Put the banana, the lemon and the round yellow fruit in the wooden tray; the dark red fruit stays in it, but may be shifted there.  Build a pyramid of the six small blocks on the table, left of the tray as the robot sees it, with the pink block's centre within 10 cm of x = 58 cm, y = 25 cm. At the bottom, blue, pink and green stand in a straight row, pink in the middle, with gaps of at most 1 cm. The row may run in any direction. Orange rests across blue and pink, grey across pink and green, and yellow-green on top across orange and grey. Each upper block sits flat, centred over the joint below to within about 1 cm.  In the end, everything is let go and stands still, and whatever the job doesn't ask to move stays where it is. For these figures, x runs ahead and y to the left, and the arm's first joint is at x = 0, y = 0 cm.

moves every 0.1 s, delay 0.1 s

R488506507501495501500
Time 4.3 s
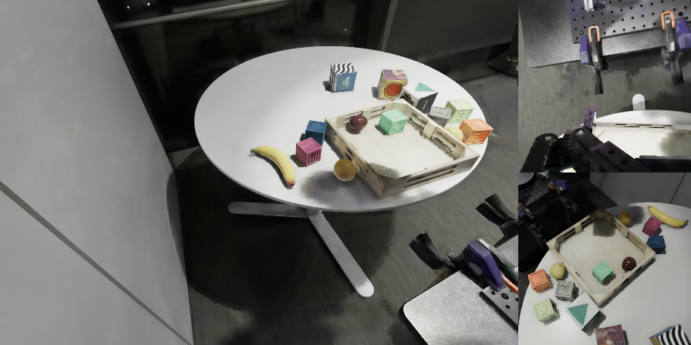C546 R607558346523594476406516471087e638457259

R477512514502490502500
R456523524503478504500
R440532530504468506500
R431537533504460507500
R430538534504456508500
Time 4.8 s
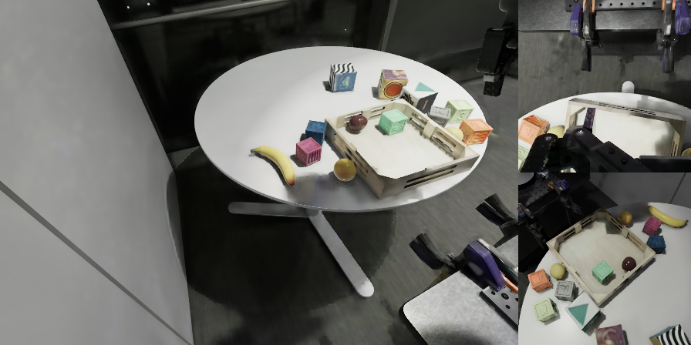C546 R593566352521597487415512448087e635456266

R434536534503454509500
R437534533502454509500
R438532533501454510500
R436532534500453510500
R433538535499454510500
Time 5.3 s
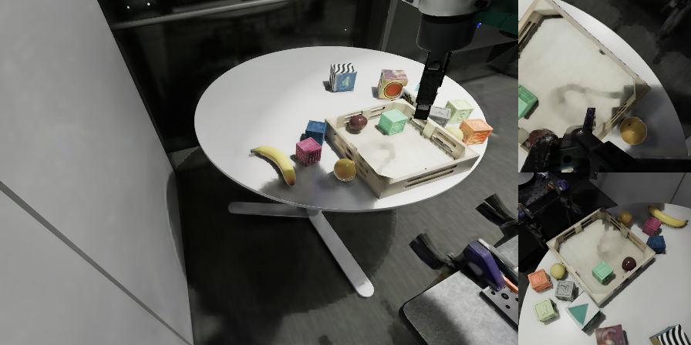C546 R569580363511599500458505409087e626457282

R430544535498456509500
R435557532497464508500
R440568528496472506500
R460573516496484504500
R478573506497491503500
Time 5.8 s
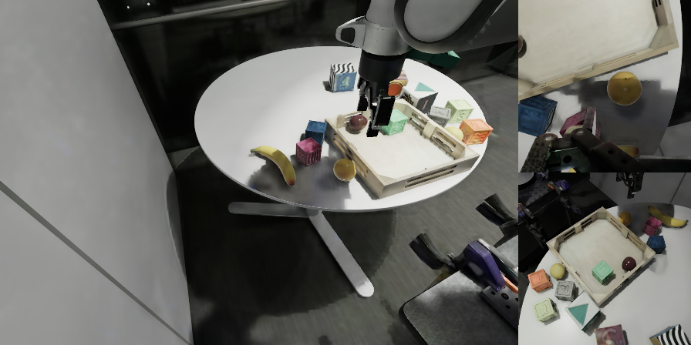C546 R549600373502600501501501400087e614463301

R489549502499496502500
R495524501
R497503504
R497492505
R498490505
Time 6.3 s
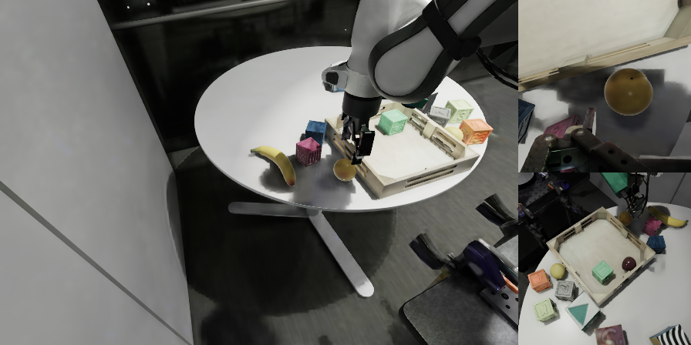C546 R546614372500600498503499400087e607470312

R499491503
R500493502
R501495500
R502497499
R503499498
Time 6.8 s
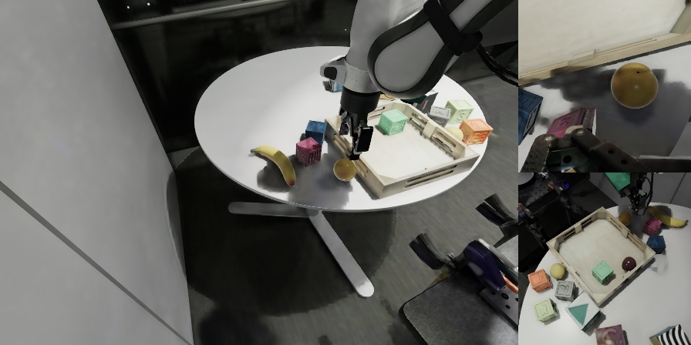C546 R545612374499600501505501400087e607470311

R504500498
R504501498
R504501498
R503500498
R502500498
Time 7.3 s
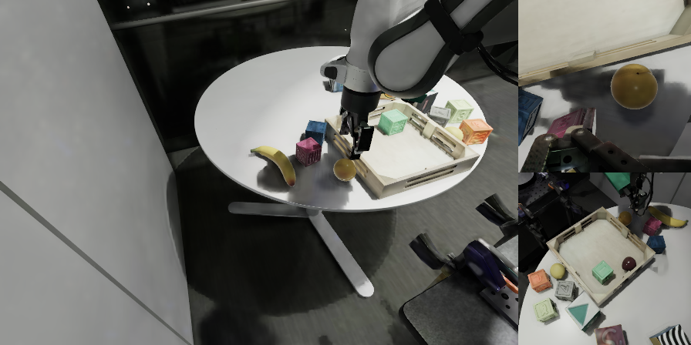C546 R546612374500600500505500400087e607470311

hold
hold
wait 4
R498511502
R497522504
R496538505
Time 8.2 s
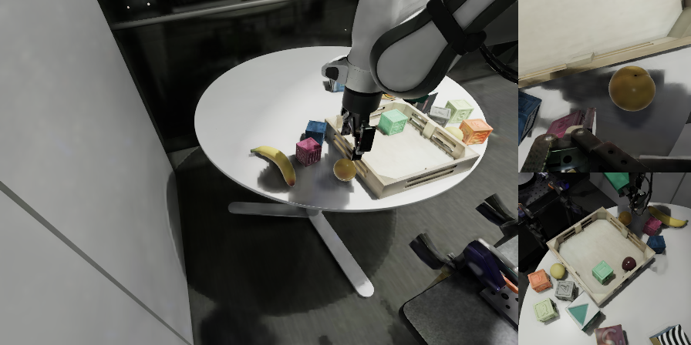C546 R547612373500600500505500400087e607470312

R494554506
R493557505
R493555505
R493543504
R494531504
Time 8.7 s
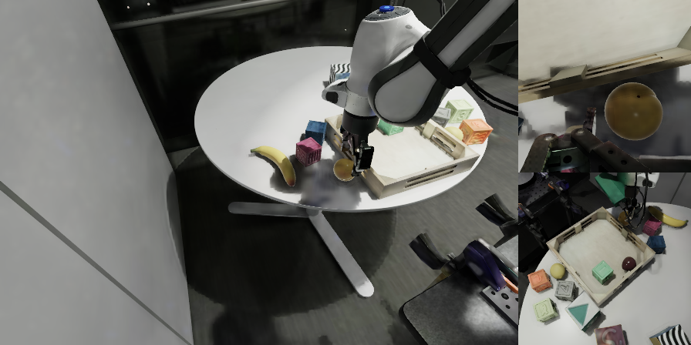C546 R548628372501600499507499400087e603475317

R493519505
R492512505
R491508506
R491508506
R491508506
R492508506
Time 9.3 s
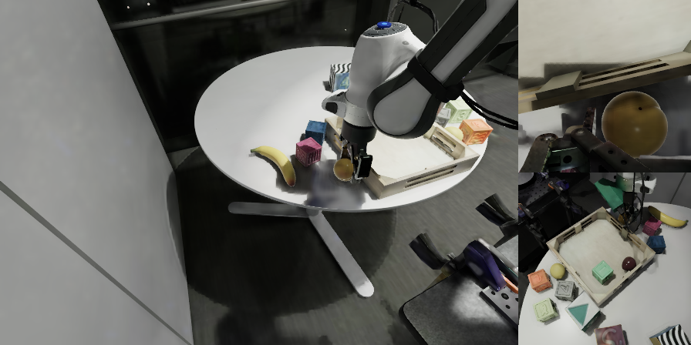C546 R548630372501600500506499400087e601478320

R493508505
R495508504
R497506503
R498503501
hold
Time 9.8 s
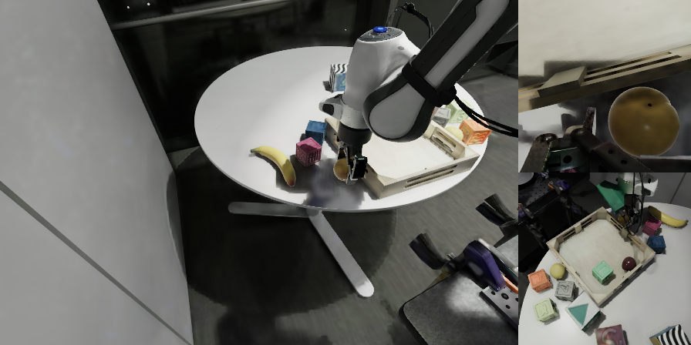C546 R547633373500600500505500400087e600480321

R500497500
R501497499
R501497499
R501497499
R501497499
R502497499
R501497499
R501497499
R502497498
R502497498
R502498498
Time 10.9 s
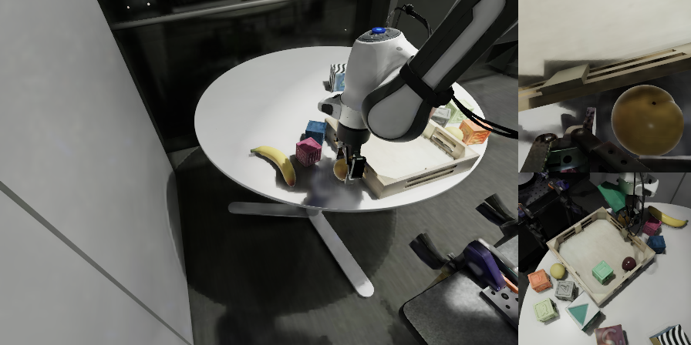C546 R546633374500600500505500400087e600480321

R502499497
R503500497
R503500497
R502500498
hold
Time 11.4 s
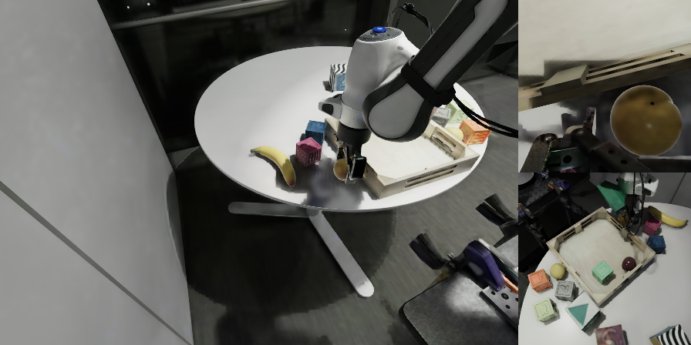C546 R547633373500600500505500400087e600480321

hold
hold
hold
R500500500500500500460
R500500500500500500460
R500500500500500500460
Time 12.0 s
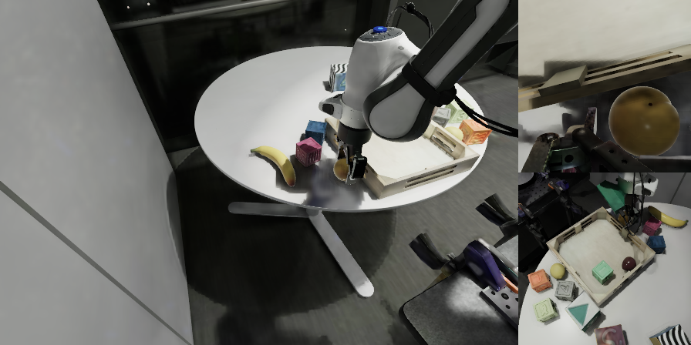C546 R547632373500600500505500400070e600480321

R500500500500500500460
R500501500500500500460
R500501500500500500460
R500501500500500500460
hold
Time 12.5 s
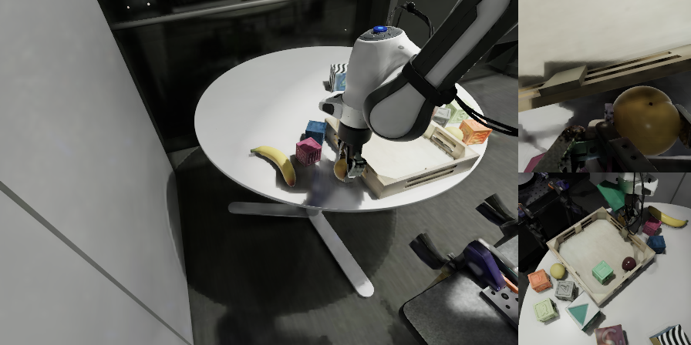C546 R547632373500600500505500400057e601478319

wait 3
R500489499
R501477498
R503454498
R504433498
R522426503499502500490
R539427507499504501490
R559449513499507502490
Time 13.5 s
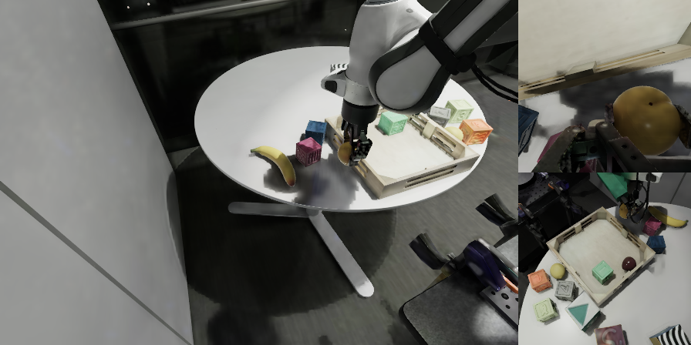C546 R551613375502600501503501400057e607471313

R571472516499509503490
R561509517498508503490
R547537518498507503490
R522554513499504503490
R504563509499501503490
